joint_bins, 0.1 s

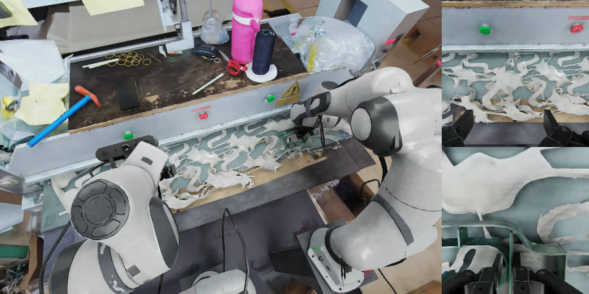R joints -1 25 -14 -130 13 152 -25, 506 -398 72, -1 0 -100, -3 -100 0, 19. L joints 4 -64 6 -162 2 127 7, 351 301 447, 50 -1 -87, -1 -100 0, 88. Camera 79 181 1010, 46 -15 -88, -31 -95 0

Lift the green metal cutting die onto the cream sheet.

128 128 128 128 128 128 128 99 128 128 128 128 128 128 128 255
